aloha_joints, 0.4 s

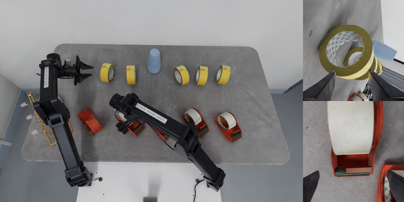R joints 56 134 129 -83 2 11, 260 80 91, 2 0 -100, 72 -70 1, 86. L joints 19 148 140 -69 60 -28, 548 334 112, 37 -78 -50, 44 -33 84, 42. Camera 0 1 907, 42 -1 -91, 1 -100 1
[0.329, 2.587, 2.446, -1.208, 1.042, -0.487, 0.48, 0.982, 2.345, 2.251, -1.441, 0.033, 0.194, 0.98]

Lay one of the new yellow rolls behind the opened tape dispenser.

[0.324, 2.571, 2.309, -0.865, 1.182, -0.870, 0.48, 0.982, 2.345, 2.251, -1.441, 0.033, 0.194, 1.00]
